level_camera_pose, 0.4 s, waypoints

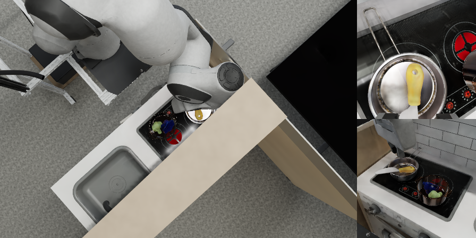R 57 1126 100, -19 97 -13, -94 -22 -26, 29. Camera 1217, -1 100 4, 100 1 0
R514782275481597487406478474029

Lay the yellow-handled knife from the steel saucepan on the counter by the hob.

R514786272481597488406479474029
